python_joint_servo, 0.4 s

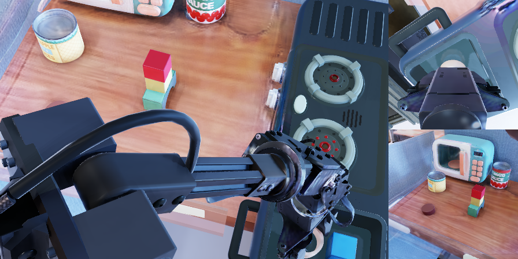R joints -43 16 28 -12 43 -97, 207 -228 42, -8 -16 -98, 88 -48 1, 41. Camera 8 -146 611, 47 14 -87, 28 -96 0
arm.servo_j([-0.758, 0.279, 0.484, -0.205, 0.742, -1.687])
arm.gripper.move(0.041)

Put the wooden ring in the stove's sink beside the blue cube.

arm.servo_j([-0.758, 0.293, 0.486, -0.205, 0.746, -1.670])
arm.gripper.move(0.000)
